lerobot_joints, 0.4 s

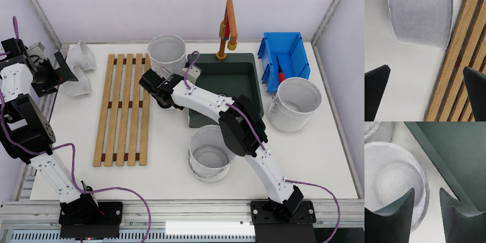R joints 49 136 116 -55 46 81, 408 15 79, 67 -34 -66, -56 -81 -16, 30. L joints 26 111 91 -40 22 -3, 434 437 133, 59 -14 -80, 27 -89 36, 87. Camera -171 1 943, 48 1 -88, 0 -100 -1
{"right_j1.pos": 49.3, "right_j2.pos": 135.6, "right_j3.pos": 115.9, "right_j4.pos": -55.0, "right_j5.pos": 46.3, "right_j6.pos": 81.5, "right_grip.pos": 34, "left_j1.pos": 25.5, "left_j2.pos": 110.6, "left_j3.pos": 90.9, "left_j4.pos": -40.2, "left_j5.pos": 22.4, "left_j6.pos": -3.4, "left_grip.pos": 99}

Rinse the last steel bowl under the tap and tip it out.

{"right_j1.pos": 49.4, "right_j2.pos": 135.9, "right_j3.pos": 116.1, "right_j4.pos": -54.8, "right_j5.pos": 46.4, "right_j6.pos": 81.5, "right_grip.pos": 0, "left_j1.pos": 25.5, "left_j2.pos": 110.6, "left_j3.pos": 90.9, "left_j4.pos": -40.2, "left_j5.pos": 22.4, "left_j6.pos": -3.4, "left_grip.pos": 100}
